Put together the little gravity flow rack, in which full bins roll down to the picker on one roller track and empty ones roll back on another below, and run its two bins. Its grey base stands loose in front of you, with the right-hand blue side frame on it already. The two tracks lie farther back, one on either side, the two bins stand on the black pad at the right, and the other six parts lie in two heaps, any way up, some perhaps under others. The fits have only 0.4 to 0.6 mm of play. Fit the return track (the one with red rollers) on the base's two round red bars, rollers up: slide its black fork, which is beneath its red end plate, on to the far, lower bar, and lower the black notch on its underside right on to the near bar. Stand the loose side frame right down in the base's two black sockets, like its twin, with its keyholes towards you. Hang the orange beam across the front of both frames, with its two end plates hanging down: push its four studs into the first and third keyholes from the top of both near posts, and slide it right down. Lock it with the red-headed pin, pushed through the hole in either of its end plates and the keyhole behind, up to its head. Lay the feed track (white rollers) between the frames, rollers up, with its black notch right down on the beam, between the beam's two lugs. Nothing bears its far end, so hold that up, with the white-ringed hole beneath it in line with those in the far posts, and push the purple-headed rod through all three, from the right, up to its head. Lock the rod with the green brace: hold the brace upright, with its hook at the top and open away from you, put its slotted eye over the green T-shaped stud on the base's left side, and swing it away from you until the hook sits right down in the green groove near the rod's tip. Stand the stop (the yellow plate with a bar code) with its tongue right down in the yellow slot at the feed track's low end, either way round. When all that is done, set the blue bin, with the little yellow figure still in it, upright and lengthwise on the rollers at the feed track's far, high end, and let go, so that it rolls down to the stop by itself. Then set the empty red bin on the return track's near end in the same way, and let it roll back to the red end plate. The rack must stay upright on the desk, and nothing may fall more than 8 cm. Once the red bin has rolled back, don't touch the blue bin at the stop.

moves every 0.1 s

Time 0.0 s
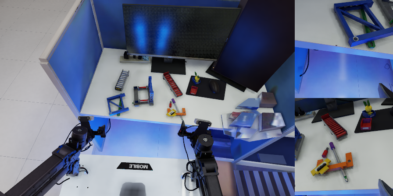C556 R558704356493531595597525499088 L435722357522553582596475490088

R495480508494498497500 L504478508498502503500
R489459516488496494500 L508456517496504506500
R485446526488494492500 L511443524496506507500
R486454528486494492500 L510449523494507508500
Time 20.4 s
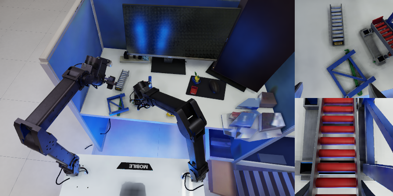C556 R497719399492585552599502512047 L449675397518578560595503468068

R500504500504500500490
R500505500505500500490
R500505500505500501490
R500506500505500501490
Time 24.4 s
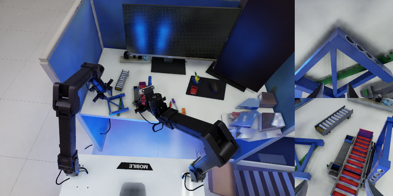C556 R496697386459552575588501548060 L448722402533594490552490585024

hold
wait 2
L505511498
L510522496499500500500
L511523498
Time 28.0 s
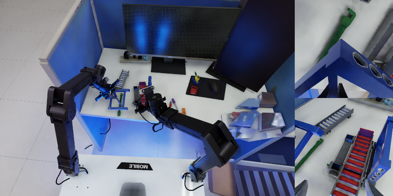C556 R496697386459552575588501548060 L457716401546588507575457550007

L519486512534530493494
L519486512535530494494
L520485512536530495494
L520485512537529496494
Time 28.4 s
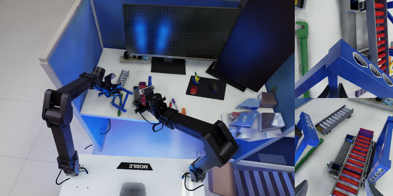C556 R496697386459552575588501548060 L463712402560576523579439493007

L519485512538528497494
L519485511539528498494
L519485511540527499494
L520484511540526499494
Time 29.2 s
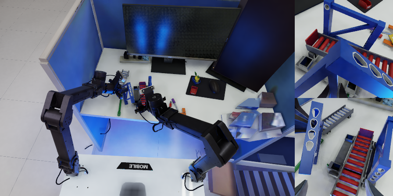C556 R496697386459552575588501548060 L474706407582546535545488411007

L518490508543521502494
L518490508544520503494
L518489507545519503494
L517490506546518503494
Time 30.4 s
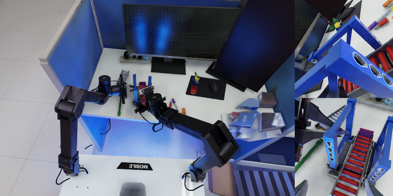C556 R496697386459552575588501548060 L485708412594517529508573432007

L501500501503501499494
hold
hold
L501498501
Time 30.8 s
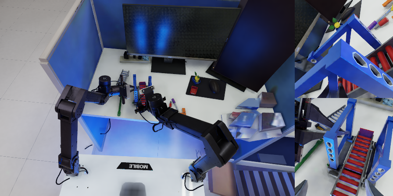C556 R496697386459552575588501548060 L485709412594517529508573432007

hold
hold
hold
hold
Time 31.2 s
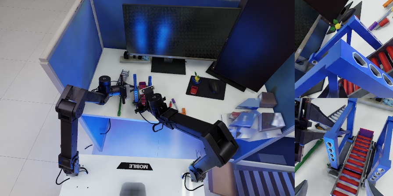C556 R496697386459552575588501548060 L485708412595516528508574433007

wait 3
L500499499
hold
L501499499
L501498498500499500494
L501498499
L500498500
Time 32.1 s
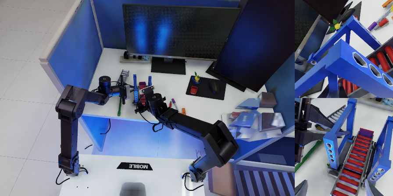C556 R496697386459552575588501548060 L485708412595516528508574433007

L500497501
L500497501
L500497501
hold
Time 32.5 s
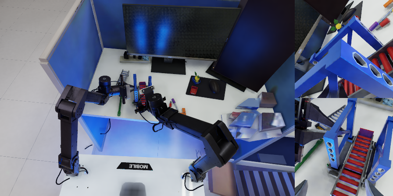C556 R496697386459552575588501548060 L486708412595516529508574434007

hold
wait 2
L500501499
L500502499
L501503499
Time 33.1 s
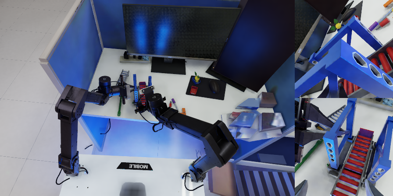C556 R496697386459552575588501548060 L485708412594516529508574433007

L501503500
L501506500
L500509500
L500509500
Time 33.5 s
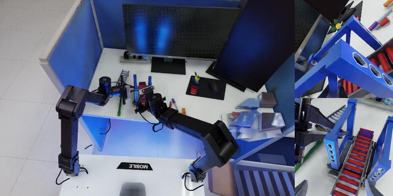C556 R496697386459552575588501548060 L486709412594515529508575434007

L500510500
L500510500
L500509500
L500510500
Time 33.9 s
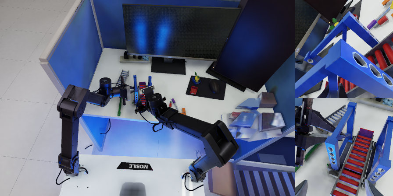C556 R496697386459552575588501548060 L486711412594515529508575434007

L499511500
L500510500
L500509500
L499510500
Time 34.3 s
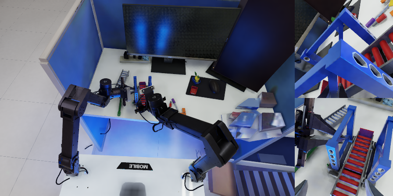C556 R496697386459552575588501548060 L486713412594515529509575434007

L499509500
L500507500
L500505500
L500504500
L499504500
L499504500
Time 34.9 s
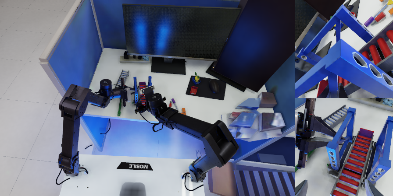C556 R496697386459552575588501548060 L486714412594515529509575434007

L500503500
L500503500
L500503500
L500503500
L500503500
L500500500
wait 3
R518511499491497494505 L500500500500500500514
R537522498483495487505 L500501499500500500514
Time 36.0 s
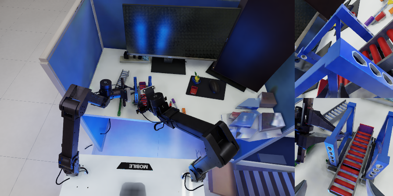C556 R500699386459558570587501549063 L486714412594515529509575434014

R548529497478495483507 L500500499500500500512
R547531494477493482505
R546532493477492482507 L491496497
R547533492476492482506 L482495494
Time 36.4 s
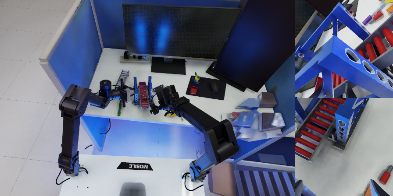C556 R519709385471583548584498555072 L484715411594516530508574433021

R546531491477493483506 L480493493
R545529490478493484500 L483493493
R537524491481493486500 L490494494
R530520492484494489500 L494495496
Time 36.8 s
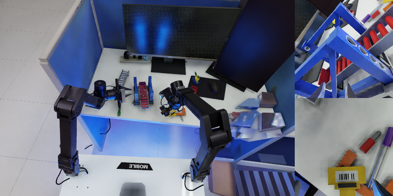C556 R535719383484596523580498561076 L478714409594516530509574433021

R520513494489496492500 L497496498
R515509495492498495500 L499497498
R508504496495499497500 L500496498
R504502496497499499500 L500496498
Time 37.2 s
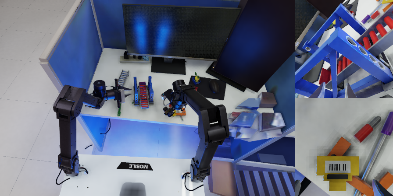C556 R539721382489598515578499563076 L478713409594515529509574434021

R502502497 L500498499
R501502497
R501502497
R501502497
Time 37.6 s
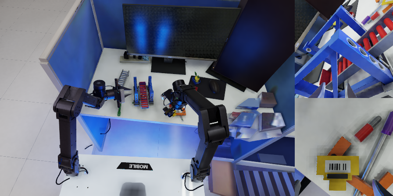C556 R539721382489598515577499563076 L478713409594515529508574434021

R501501498
R501501498
hold
hold
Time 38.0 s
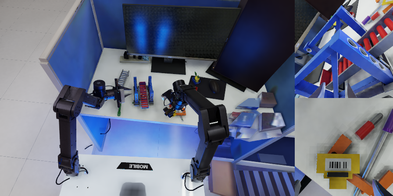C556 R539721382489598514577500563076 L478713409594515529508575434021

hold
R499512502
R497524504500500499500
R497526505
R497520506
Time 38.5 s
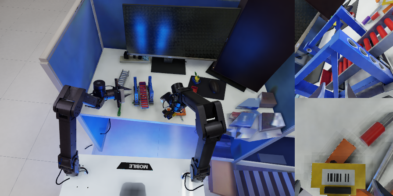C556 R539729382489599512577501564076 L478713409594515529508575434021

R499513506
R499509504
R500505503
R500503502
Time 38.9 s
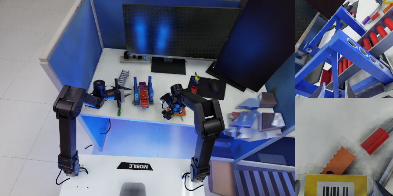C556 R538732383489599513577500564076 L478713409594515529508575434021

R500502501501501499471
R500501500501501499471
R500501500501501499483
R501501501500501500488
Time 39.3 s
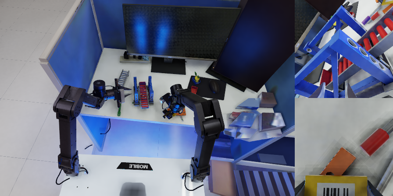C556 R538733383489599513577500564059 L478713409594515529508575434021

R501501500500501500488
R500501500500500500488
R500489500
R501478500
R500469500
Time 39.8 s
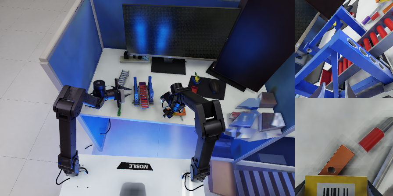C556 R538728384490599513577500563059 L478713409594515529508575434021

R500468500
R501480498
R501492498
R501497499
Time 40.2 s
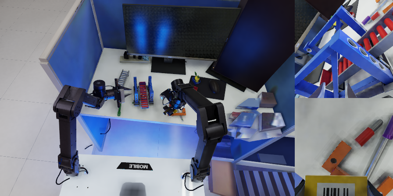C556 R538722383490599513577500563059 L478713409594515529508575434021

R501497500
R500497500
R500497501
R500498501
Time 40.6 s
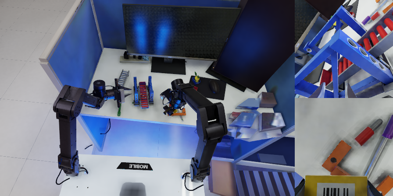C556 R538722383490599513577500563059 L478713409594515529508575434021

hold
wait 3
R510501515501483500490
R520503531501466499490
R527507539500456498490
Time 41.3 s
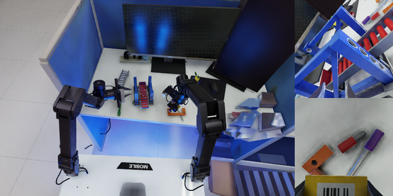C556 R544722392487598512560499580059 L478713409594515529508575434021

R526508536499452498490
R525507534499451499490
R525507533499451499490
R520512525498458499490
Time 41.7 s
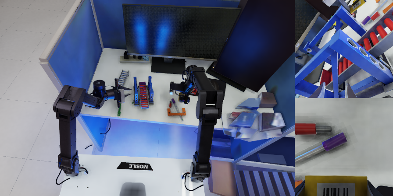C556 R555724407484599504507497600059 L478713409594515529508575434021

R515517518498466499490
R507522507498480500490
R501525500498491501490
R499519498499497501490
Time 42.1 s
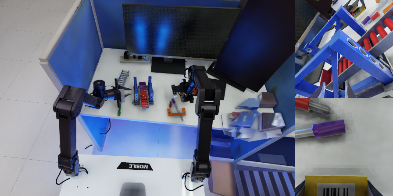C556 R559731410484599498484499599059 L478713409594515529508575434021

R499513499
R499507499
R499506499
R499505498
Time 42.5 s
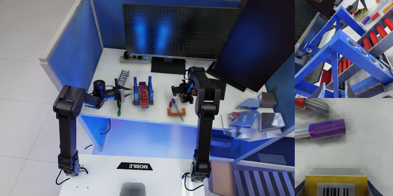C556 R559733411484599499484498599059 L478713409594515529508575434021

R498504498
R498504498
R498504498
R499504498
R499503498
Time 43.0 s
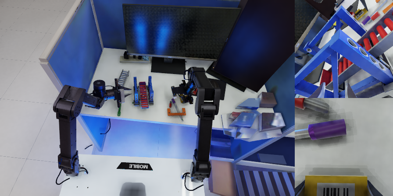C556 R559733410484599499484499599059 L478713409594515529508575434021

R499502498
hold
hold
hold
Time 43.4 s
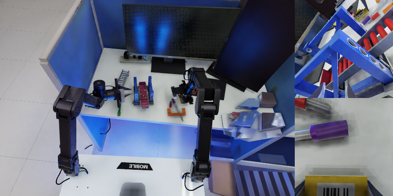C556 R559734410483599498484499599059 L478713409594515529508575434021

R500500500500500500514
R500500500500500500513
R500500500500500500509
hold
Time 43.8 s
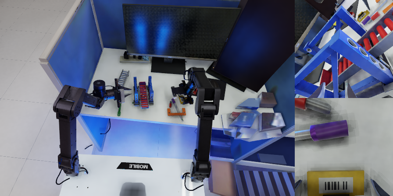C556 R559734410483599498483499599070 L478713409594515529508575434021

hold
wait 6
R502486500
R504472500
R504466497499505500500
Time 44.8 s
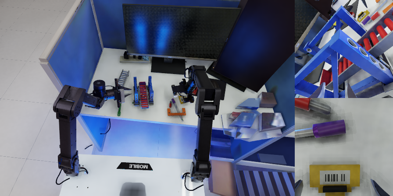C556 R559729410483599498483499599070 L478713409594515529508575434021

R505466494499510499500
R502480488498524498491
R501492483497537496491
R502498483497544495486
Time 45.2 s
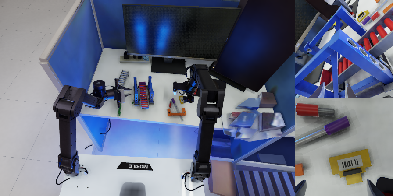C556 R559723406485599498508503600063 L478713409594515529508575434021

R501499485498546495491
R501498485499547494487
R502498485499547494491
R501498485498547495486
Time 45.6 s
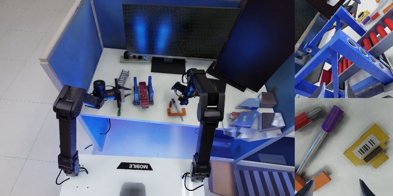C556 R558723398493600500566505575044 L478713409594515529508575434021

R502498485498547495490
R502498484498545494492
R502498484499544494500
R502499487499538495500
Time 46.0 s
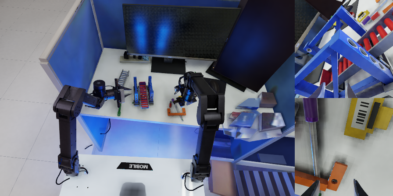C556 R557724391499600498595502530035 L478713409594515529508575434021

R502498490500532496500
R502498493500522496500
R502497495500515497500
R503498498500508498500
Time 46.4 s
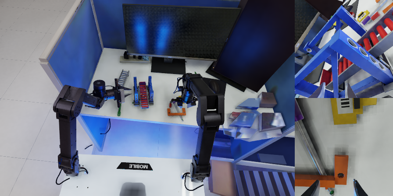C556 R557724389501600497600500505035 L478713409594515529508575434021

R503497499501504498500
R503497500
R503497501
R503497502
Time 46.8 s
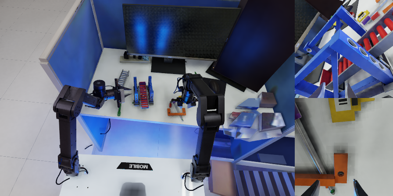C556 R557724388501600496600499503035 L478713409594515529508575434021

R503497502
R502498501
R501499501
hold
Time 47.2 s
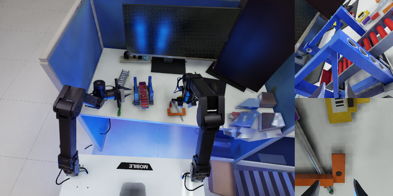C556 R557723389502600497600498503035 L478713409594515529508575434021

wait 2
R501510500
R501521500501500501500
R501524500
R501522501
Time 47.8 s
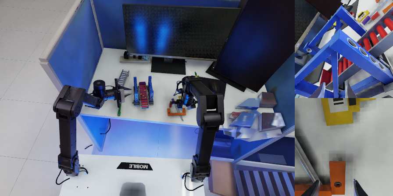C556 R558730388502600498600498503035 L478713409594515529508575434021

R501516502
R501512501
R500508500
R500506500
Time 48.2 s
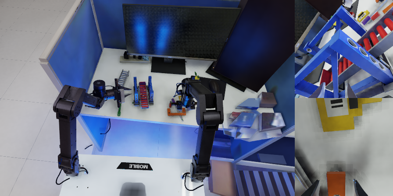C556 R558733389502600499600498503035 L478713409594515529508575434021

R500504500499500500473
R500503499499500500473
R500502499499500500485
R500502499499500500491
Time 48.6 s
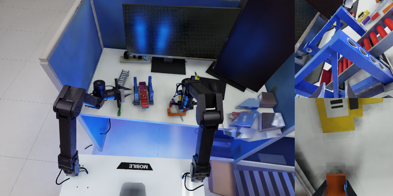C556 R558733389502600499600498503017 L478713409594515529508575434021

R500502499499500500491
R500502499499500500491
R500491499
R500479499
R500471500
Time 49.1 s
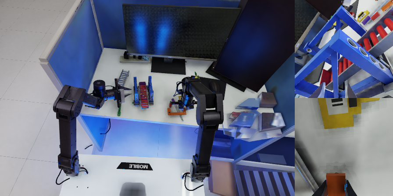C556 R558729389502600498600498503017 L478713409594515529508575434021

R500467500
R500479499
R501490498
R501497498
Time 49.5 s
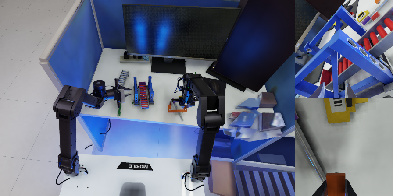C556 R558723389502600498600498502017 L478713409594515529508575434021

R501497500
R500497500
R500497500
R500497500
hold
